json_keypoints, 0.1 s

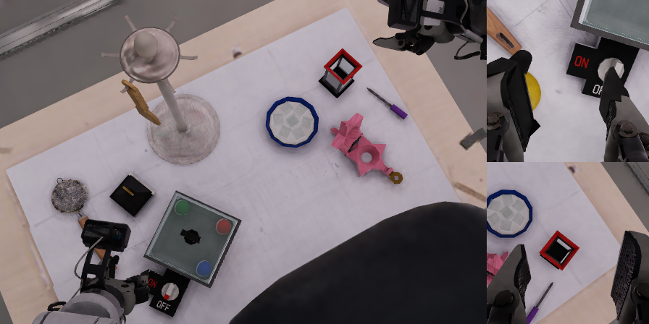R 459 -336 303, 51 58 -64, 82 -55 16, 60. L 303 197 126, 30 -27 -92, -55 -83 6, 43. Camera 195 35 1134, 19 -10 -98, -45 -89 0
{"right": {"points": [397.8, -405.3, 379.0, 426.1, -313.7, 296.3, 492.0, -357.7, 309.2]}, "left": {"points": [267.1, 229.5, 235.6, 285.1, 171.0, 127.7, 320.3, 223.6, 123.7]}}

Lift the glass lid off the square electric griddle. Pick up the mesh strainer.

{"right": {"points": [405.2, -386.2, 382.8, 425.0, -295.4, 296.9, 494.9, -331.9, 312.0]}, "left": {"points": [300.0, 234.3, 239.4, 321.0, 178.7, 130.3, 350.7, 234.8, 126.0]}}
